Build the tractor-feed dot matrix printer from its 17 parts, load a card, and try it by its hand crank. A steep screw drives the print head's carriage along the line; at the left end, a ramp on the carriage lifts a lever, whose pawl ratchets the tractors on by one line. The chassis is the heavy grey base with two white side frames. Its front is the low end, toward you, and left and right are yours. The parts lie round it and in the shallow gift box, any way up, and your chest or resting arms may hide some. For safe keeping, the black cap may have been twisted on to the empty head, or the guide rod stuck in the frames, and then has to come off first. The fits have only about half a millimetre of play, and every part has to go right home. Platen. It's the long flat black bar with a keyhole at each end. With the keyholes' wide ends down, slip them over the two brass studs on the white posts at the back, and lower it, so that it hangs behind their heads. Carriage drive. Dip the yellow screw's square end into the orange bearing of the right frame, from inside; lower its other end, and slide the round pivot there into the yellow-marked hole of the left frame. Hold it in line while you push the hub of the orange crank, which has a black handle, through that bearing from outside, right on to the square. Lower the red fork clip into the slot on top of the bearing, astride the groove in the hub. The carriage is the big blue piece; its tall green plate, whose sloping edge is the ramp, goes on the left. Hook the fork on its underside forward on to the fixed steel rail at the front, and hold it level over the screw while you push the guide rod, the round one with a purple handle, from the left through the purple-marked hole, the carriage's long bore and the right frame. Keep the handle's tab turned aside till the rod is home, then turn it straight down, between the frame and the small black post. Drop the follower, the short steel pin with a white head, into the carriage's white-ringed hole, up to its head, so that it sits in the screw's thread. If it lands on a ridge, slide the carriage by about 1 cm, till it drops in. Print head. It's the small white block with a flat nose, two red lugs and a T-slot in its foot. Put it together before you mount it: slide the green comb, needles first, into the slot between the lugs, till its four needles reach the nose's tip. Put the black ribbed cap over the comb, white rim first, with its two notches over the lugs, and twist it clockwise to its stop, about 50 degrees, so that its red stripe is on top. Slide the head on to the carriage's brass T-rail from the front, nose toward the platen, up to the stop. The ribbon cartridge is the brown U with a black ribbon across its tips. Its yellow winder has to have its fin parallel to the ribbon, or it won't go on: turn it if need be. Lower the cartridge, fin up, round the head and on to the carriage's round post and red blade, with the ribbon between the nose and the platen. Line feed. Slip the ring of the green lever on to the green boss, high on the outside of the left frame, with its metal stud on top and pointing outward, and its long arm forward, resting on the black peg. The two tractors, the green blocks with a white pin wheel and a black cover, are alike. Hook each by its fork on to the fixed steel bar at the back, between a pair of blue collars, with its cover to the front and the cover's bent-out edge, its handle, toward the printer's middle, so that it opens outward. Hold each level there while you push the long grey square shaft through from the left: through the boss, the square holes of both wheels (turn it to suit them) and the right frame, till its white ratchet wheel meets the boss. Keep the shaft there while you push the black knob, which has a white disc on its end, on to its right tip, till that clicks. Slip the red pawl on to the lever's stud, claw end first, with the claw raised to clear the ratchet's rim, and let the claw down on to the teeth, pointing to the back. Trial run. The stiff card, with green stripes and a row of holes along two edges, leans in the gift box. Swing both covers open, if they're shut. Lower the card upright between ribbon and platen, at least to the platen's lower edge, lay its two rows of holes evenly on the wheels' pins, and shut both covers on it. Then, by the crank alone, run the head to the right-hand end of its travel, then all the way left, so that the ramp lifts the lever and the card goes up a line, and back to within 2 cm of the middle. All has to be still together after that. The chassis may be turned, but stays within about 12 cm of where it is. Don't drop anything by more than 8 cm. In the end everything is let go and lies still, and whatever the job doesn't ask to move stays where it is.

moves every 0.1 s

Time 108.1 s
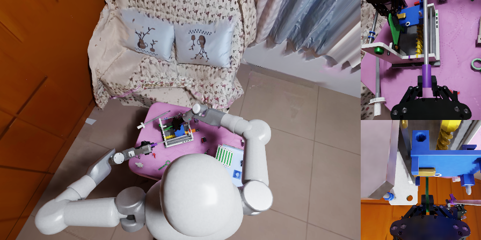C568 R476779349431570482525500403004e575698313 L447781322564562545529535411016e376693235

L468503515508498502490
L468509515508498503490
L470514511505499503490
L471512505506500502490
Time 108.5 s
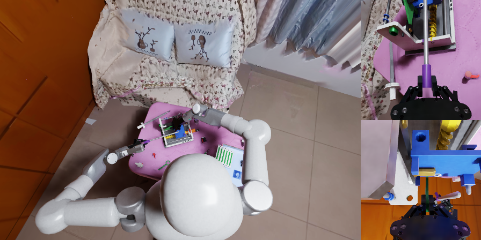C568 R476779349431570482525500403004e575698313 L435784328561559553529545416016e376693236

L469511500507501502490
L467513496505502502490
L466514498506501502490
L467515499507501502490
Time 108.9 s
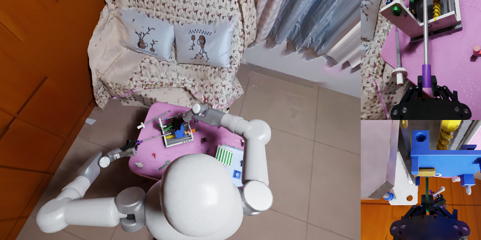C568 R476779349431570482525500403004e575698313 L423789328561556556526553419016e376694236

L469516497506501502490
L472518501505500503490
L477519503504500503490
L484516503504501502490
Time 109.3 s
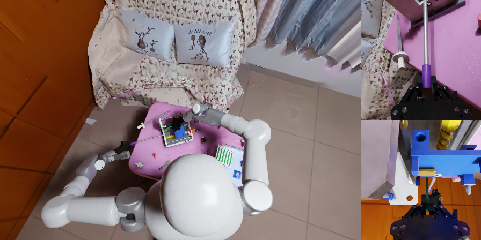C568 R476779349431570482525500403004e575698313 L410796328559554560523560424016e377699239

L487513503503500501490
L492509502502500501490
L495508502e502510499
L496507502501500501490e502510499
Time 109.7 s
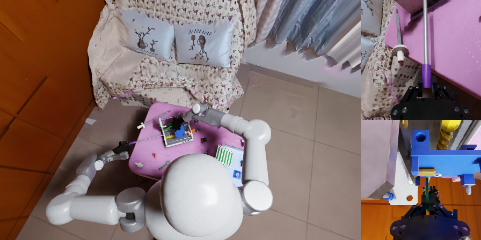C568 R476779349431570482525500403004e575698313 L406800329558554562522563425016e378703241

L497508501
L498506501501500501490
L499504503
L498504502
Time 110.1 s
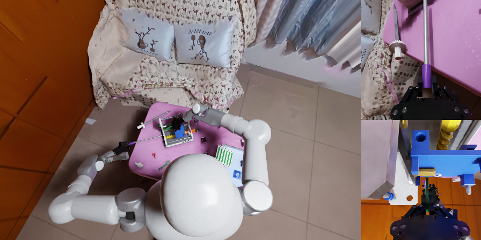C568 R476779349431570482525500403004e575698313 L405803330556554562521564426016e379706241

L498504502502500500490
L499503502
hold
L502499501
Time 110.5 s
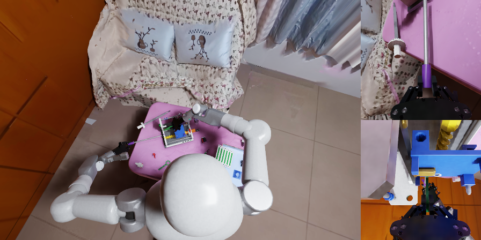C568 R476779349431570482525500403004e575698313 L404805330556553563521565427016e379707242

L502498501
L502498501
L501498500
L501498500
L501498501
L501499501
hold
L501498501
L501498500
L501498500
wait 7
R500503500
R500505500501499500497
R500507500
R500508499
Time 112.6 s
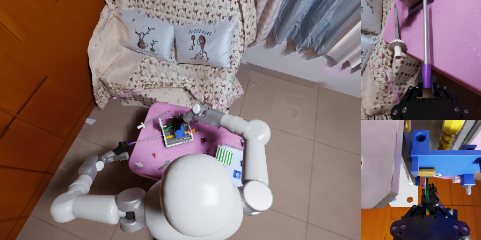C568 R476781350431570482526501403004e574699313 L404804330556553563521565427016e379707242

R500508499
R500508499
R500508500
R500509500
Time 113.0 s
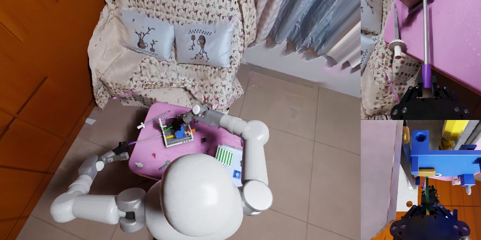C568 R476783350431570482526501404004e574700313 L404804330556553563521565427016e379707242

R500509500
R500508499
R500508499
R499508500
